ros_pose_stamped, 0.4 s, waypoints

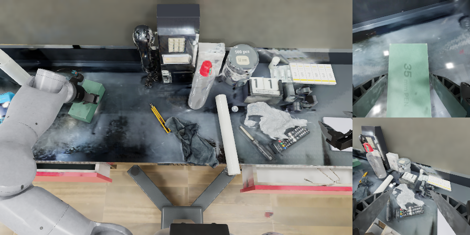R 357 -407 264, 78 30 -55, 37 -93 1, 82. L 522 403 36, 33 -9 -94, -29 -96 -1, 81. Camera 114 43 899, 35 0 -94, 1 -100 0
right_pose: {position: {x: 0.3567, y: -0.4071, z: 0.2641}, orientation: {x: -0.865, y: -0.168, z: -0.465, w: 0.082}}
right_gripper: {position: 0.0821}
left_pose: {position: {x: 0.5216, y: 0.4032, z: 0.0358}, orientation: {x: 0.974, y: -0.145, z: 0.175, w: 0.021}}
left_gripper: {position: 0.0813}

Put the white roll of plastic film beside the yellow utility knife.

right_pose: {position: {x: 0.3588, y: -0.3897, z: 0.2507}, orientation: {x: -0.877, y: -0.160, z: -0.447, w: 0.076}}
left_pose: {position: {x: 0.5201, y: 0.4058, z: 0.0725}, orientation: {x: 0.974, y: -0.145, z: 0.174, w: 0.020}}
left_gripper: {position: 0.0826}
